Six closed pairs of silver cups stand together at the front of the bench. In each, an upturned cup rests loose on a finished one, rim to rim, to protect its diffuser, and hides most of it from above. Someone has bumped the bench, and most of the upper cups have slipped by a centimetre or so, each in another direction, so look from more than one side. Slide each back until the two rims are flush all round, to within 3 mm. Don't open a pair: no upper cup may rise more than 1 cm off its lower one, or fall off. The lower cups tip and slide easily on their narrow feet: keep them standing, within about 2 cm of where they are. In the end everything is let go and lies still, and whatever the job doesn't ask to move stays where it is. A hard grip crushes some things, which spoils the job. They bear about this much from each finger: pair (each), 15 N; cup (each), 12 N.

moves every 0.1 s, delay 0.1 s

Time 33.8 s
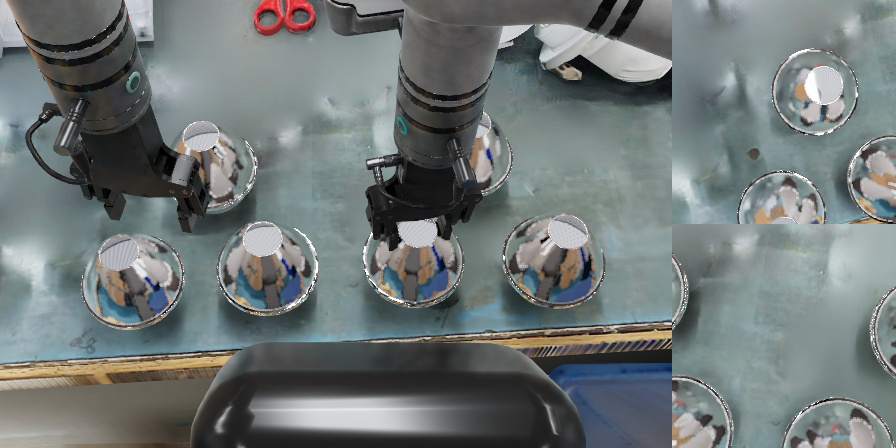C561 R513654334500600500598500520040e561578316 L460638330500600500598500481053e415570308

R500500500500500500512
R500497500501500500508
R500494500
R501486502502501500500
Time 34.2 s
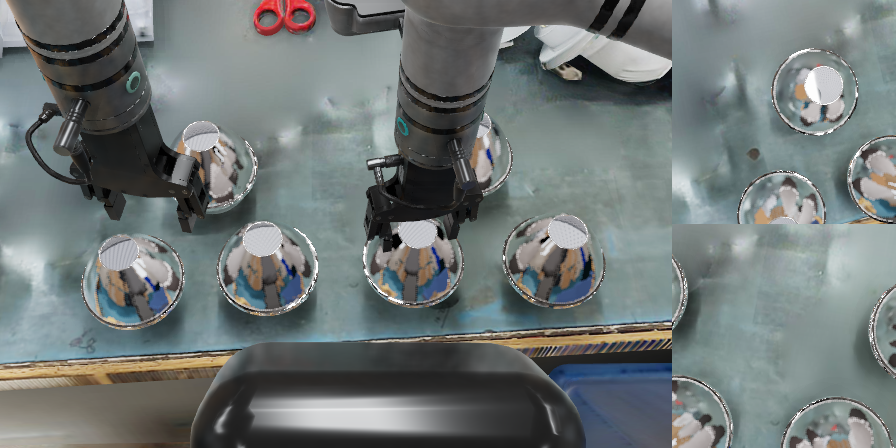C561 R513654334500600500598500520052e561577315 L460638330500600500598500481053e415570308

R502479503502502500500
R510479514503503501500
R518483523504504501500
R515491516502503500500
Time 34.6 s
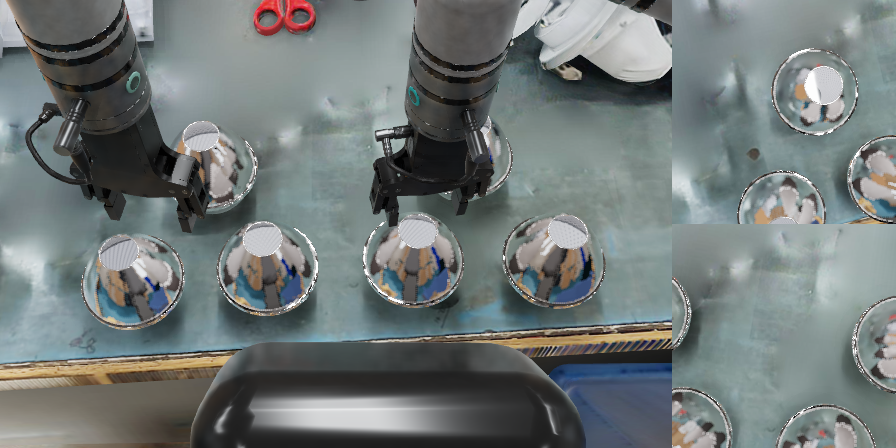C561 R515647338499600504598500518052e563574315 L460638330500600500598500481053e415570308

R513497515502502500500
R514501517502502500500
R517501520503503500500
R513501515502503501500
